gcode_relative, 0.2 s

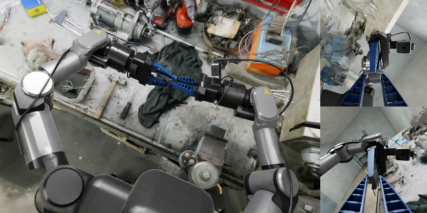R 436 86 247, -15 99 2, 79 14 -60, 24. L 432 98 248, 0 -100 -9, 50 -8 86, 29. Camera 141 10 996, 25 11 -96, 40 -92 0

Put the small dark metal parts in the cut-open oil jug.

T1 G91 G1 X-0.3 Y0.1 Z-1.0 A0.0 B0.0 C0.0 S53.9
T2 G91 G1 X0.0 Y0.0 Z0.9 A0.0 B0.0 C0.0 S0.0
